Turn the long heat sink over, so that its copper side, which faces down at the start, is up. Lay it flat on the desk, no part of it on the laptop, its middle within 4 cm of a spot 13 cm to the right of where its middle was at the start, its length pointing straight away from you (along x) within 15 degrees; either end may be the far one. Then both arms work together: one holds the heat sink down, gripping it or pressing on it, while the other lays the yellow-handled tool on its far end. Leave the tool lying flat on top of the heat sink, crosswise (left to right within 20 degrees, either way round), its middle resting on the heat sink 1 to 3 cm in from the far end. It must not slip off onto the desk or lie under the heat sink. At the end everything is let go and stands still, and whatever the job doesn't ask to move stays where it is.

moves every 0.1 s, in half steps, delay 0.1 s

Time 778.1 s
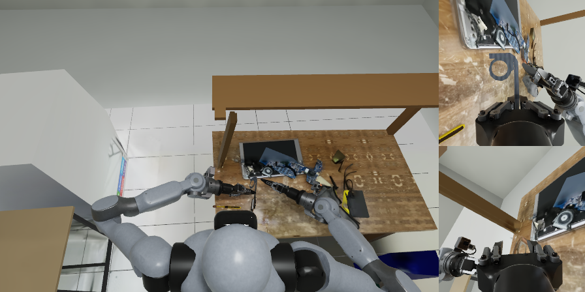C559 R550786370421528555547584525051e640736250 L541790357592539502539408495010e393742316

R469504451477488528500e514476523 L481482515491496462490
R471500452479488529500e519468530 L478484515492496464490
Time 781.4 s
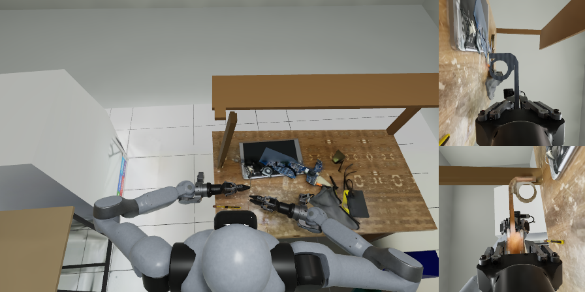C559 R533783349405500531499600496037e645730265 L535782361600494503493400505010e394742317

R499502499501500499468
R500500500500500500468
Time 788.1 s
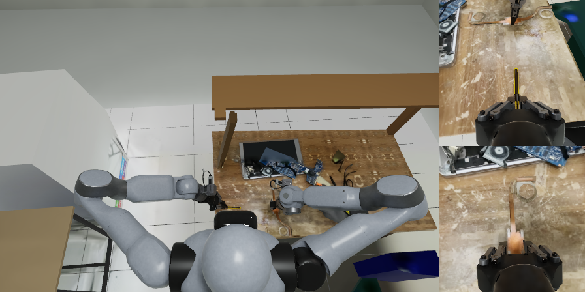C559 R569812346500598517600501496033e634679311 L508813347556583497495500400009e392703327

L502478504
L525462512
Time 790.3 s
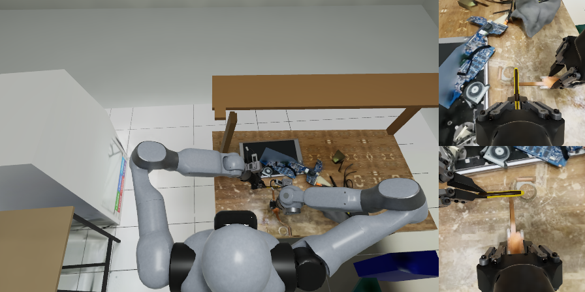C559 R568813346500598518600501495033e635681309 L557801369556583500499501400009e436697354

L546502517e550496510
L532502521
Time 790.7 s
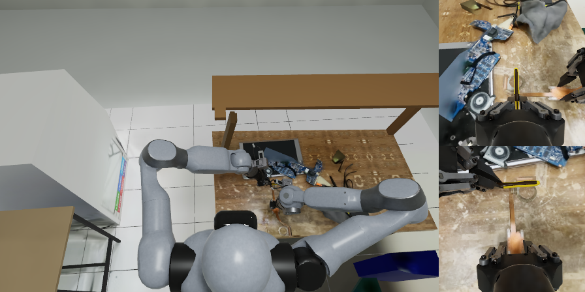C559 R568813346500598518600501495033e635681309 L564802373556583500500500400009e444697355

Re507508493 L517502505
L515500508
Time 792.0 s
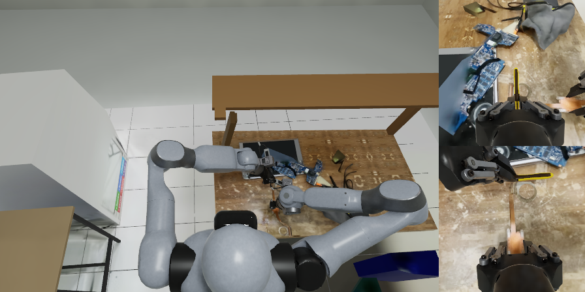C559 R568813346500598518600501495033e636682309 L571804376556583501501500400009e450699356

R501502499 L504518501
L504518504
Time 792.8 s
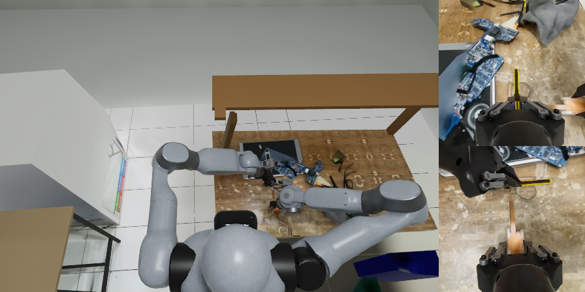C559 R568813346500598518600501495033e636683308 L572810376556583501501500400009e453703356

Re505508494 L500508500e497516500
L500504500e494514500
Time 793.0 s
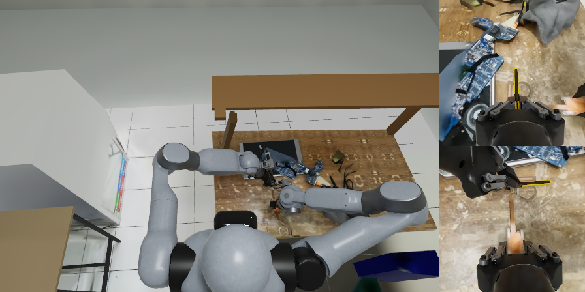C559 R568813346500598518600501495033e637683308 L573811376556583501501500400009e453704356

L500500500500500500515
L500500500500500500515
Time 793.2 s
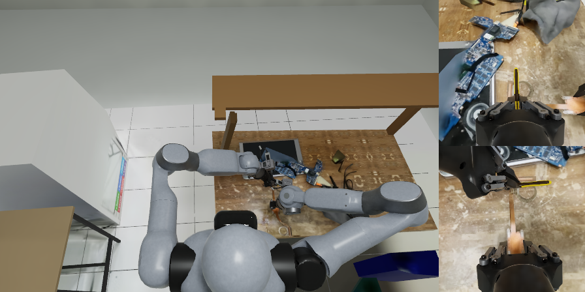C559 R568813346500598518600501495033e637683308 L572811376556583501501500400010e453705356

L500500500500500500513
hold
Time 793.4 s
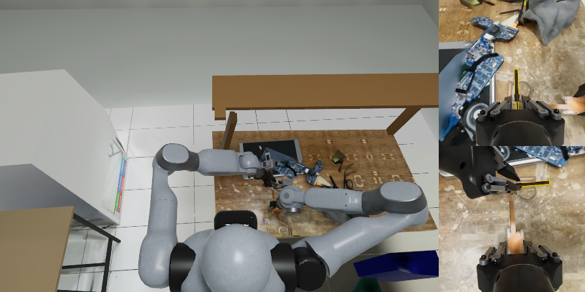C559 R568813346500598518600501495033e637683308 L572811376556583501501500400021e453706356

hold
hold
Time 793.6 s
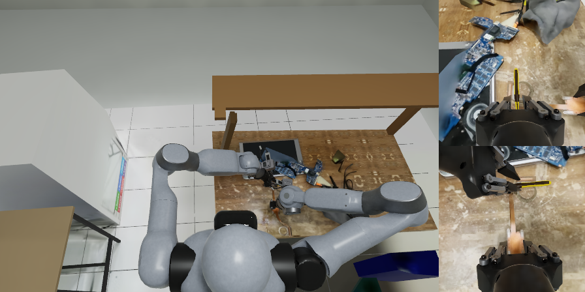C559 R568813346500598518600501495033e637683308 L573811376556583501501500400023e453706356

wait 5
R501502499500500500518 L500496500
R501502499500500500518 L500490500
R501502499500500500516 L500476500
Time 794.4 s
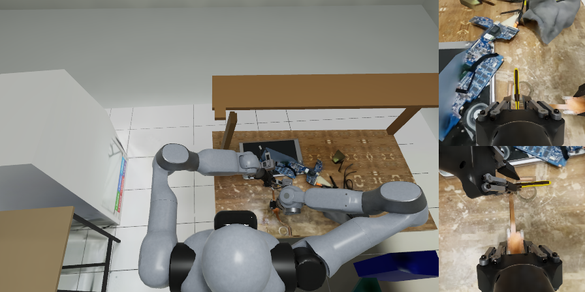C559 R568813346500598518600501496039e637684308 L572811376556583501501500400023e453705356

R501500501501502501505 L500464497
R501488501 L498452493
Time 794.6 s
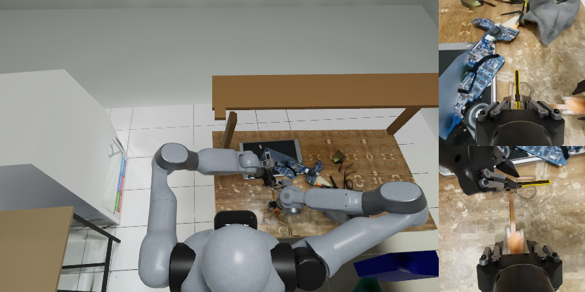C559 R568813346500598518600501496049e637684307 L572808376556583501501500400023e452704356

R500478500 L495446490
R501448501 L495444490
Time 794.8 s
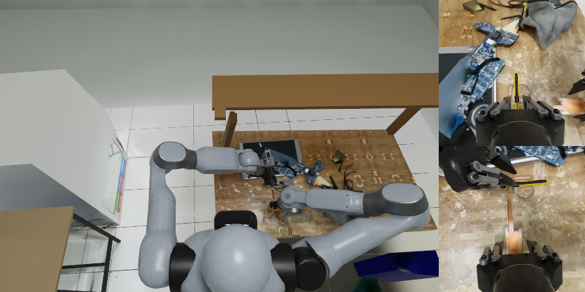C559 R569812345500598517600501494049e638684305 L572804376556583501501500400023e451701356

R508424500 L495444490
R504440504 L497464492
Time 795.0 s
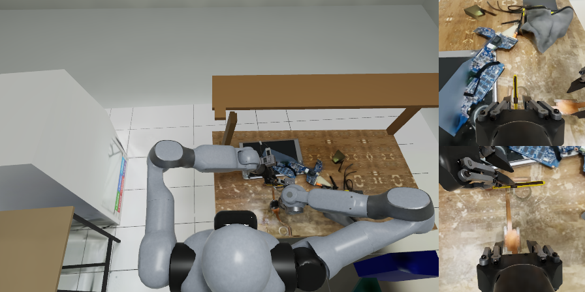C559 R571807345500599517600501495049e640683301 L571799375556583501501500400023e449698356

R497466506 L500480494
R499480501 L500492494e507476498
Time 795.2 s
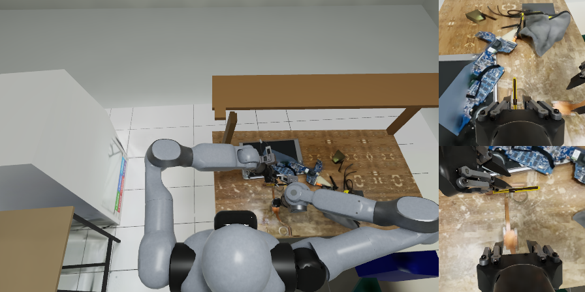C559 R571802345500598517600501494049e642683295 L571795375556583501501500400023e448696356

R499482501 L500492497e510472498
R499482501 L499494499
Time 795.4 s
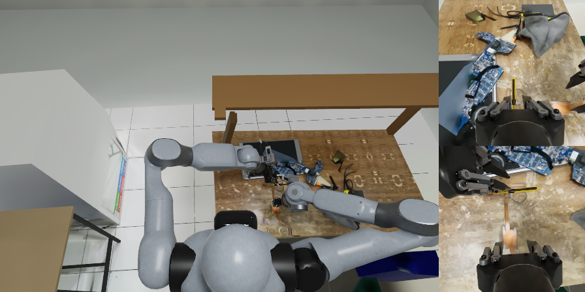C559 R572800345500598517600501494049e642683293 L571794374556583501501500400023e448694356

R499484501 L499496499
R497490503
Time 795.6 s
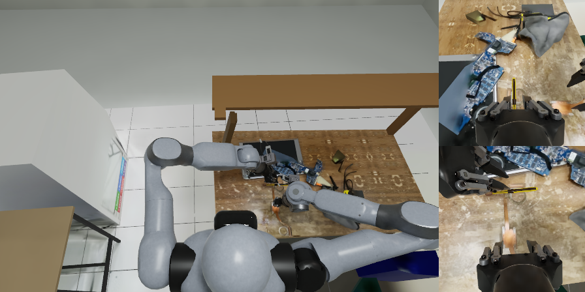C559 R572799345500598517600501494049e643684292 L570794374556583501501500400023e449693355

R496494502
R496496502
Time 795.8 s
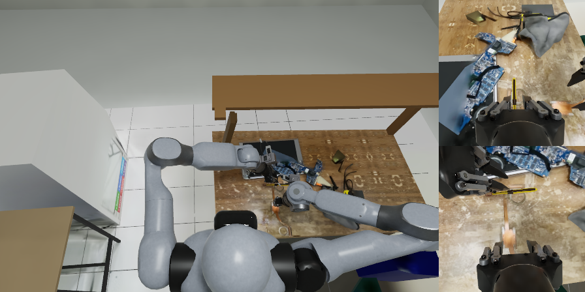C559 R572798345500598518600501494049e643684291 L571794374556583501501500400023e449692355

R496496502
R496496502
R494496503
R496498502
Re501508501
hold
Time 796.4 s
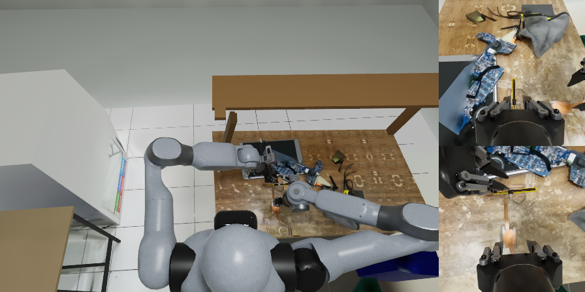C559 R572798345500598518600501495049e643684291 L570794374556583501501500400023e449692355

hold
hold
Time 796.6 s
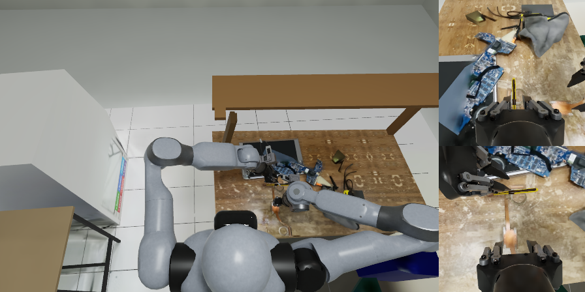C559 R572798345499598518600502494049e643684291 L571794374556583501501500400023e449692355

hold
hold
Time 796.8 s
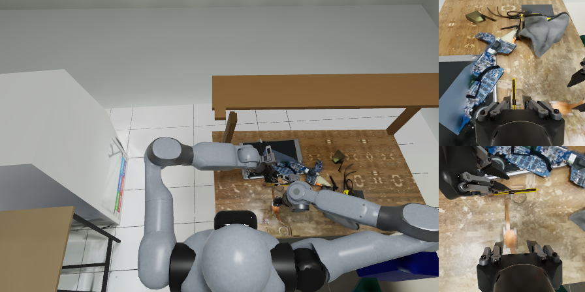C559 R572798345499598518600502494049e643684291 L571794374556583501501500400023e449692355

hold
hold
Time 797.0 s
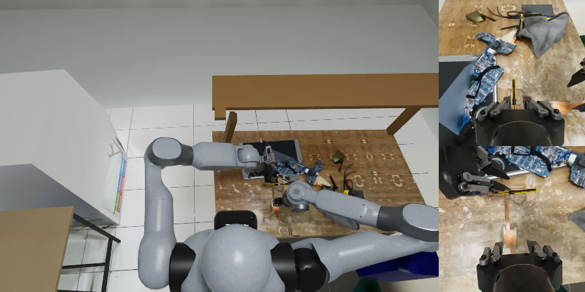C559 R572798345499598518600502495049e643684291 L571794374556583501501500400023e449692355

hold
hold
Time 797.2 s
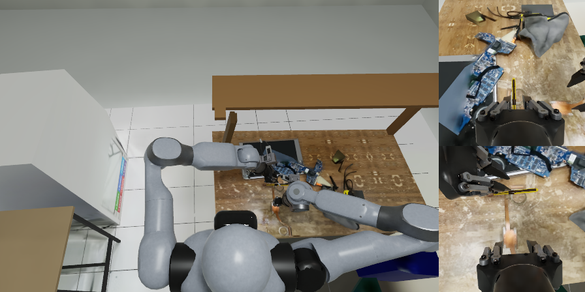C559 R572798345499598518600502495049e643684291 L571794374556583501501500400023e449692355

hold
hold
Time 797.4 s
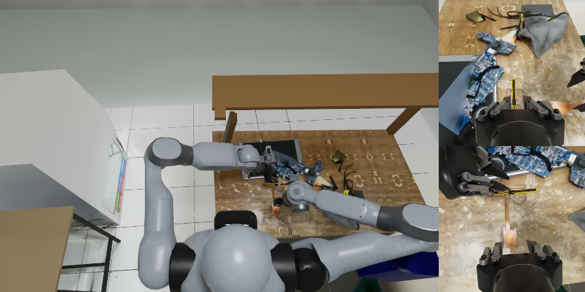C559 R572798345499598518600502495049e643685291 L571794374556583501501500400023e449692355

hold
hold
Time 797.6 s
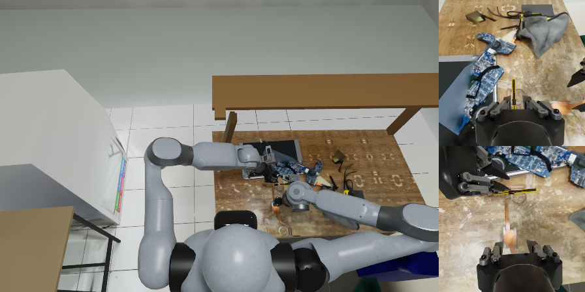C559 R572798345499598518600502495049e643685291 L571794374556583501501500400023e449692355

hold
hold
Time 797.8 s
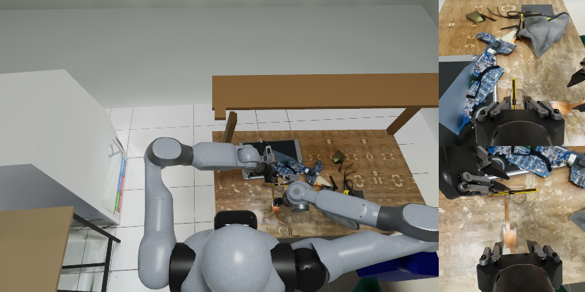C559 R572798345499598518600502495049e643685291 L571794374556583501501500400023e449692355

done
